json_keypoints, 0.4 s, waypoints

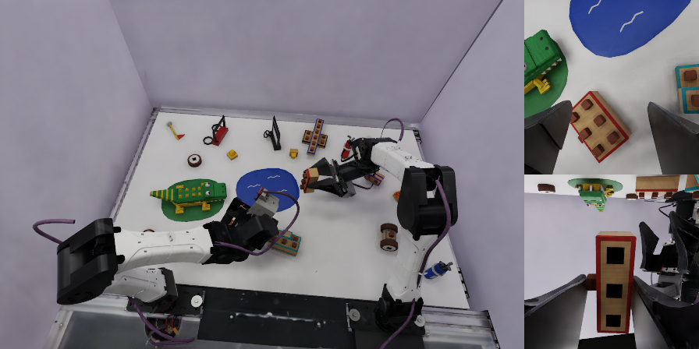R 356 -87 151, -16 84 -51, -98 -19 0, 42. L 217 102 106, 81 -9 -58, -33 -89 -31, 85. Camera -135 50 882, 56 2 -83, 7 -100 3
{"right": {"points": [374.8, -188.0, 212.4, 386.3, -81.0, 150.9, 325.1, -92.6, 150.7]}, "left": {"points": [120.5, 112.9, 176.3, 200.1, 54.6, 90.1, 234.5, 148.6, 122.4]}}

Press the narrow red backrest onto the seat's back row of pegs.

{"right": {"points": [374.8, -188.0, 212.4, 365.6, -84.9, 150.9, 345.9, -88.7, 150.8]}, "left": {"points": [131.9, 111.2, 175.7, 216.5, 35.8, 109.7, 262.1, 116.3, 161.2]}}
